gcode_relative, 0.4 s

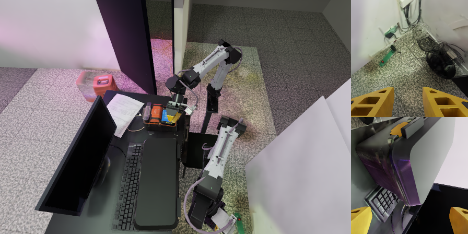R 233 92 213, 13 87 -47, 15 45 88, 74. L -16 512 180, -51 41 -76, 61 79 2, 26. Camera 154 534 985, 7 -51 -86, -99 -14 0

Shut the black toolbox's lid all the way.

T1 G91 G1 X0.6 Y-0.2 Z-0.6 A0.0 B0.1 C0.2 S74.6
T2 G91 G1 X0.0 Y0.0 Z0.0 A0.0 B0.0 C0.0 S25.7
